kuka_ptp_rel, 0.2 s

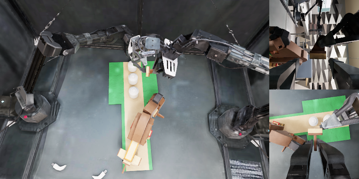R joints -24 -8 8 14 62 -29, 134 -75 249, -1 49 -87, 100 0 -1, 5. L joints 42 42 -22 -86 99 21, 159 -35 228, -87 -50 1, 0 1 100, 52. Camera -260 -17 867, 44 2 -90, 8 -100 1

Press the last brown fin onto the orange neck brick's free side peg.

R: PTP_REL {A1 0.01, A2 0.10, A3 0.11, A4 -0.07, A5 0.26, A6 0.12}
R: GRIP(0.0)
L: PTP_REL {A1 -0.75, A2 -0.30, A3 0.47, A4 -0.21, A5 -0.71, A6 0.02}
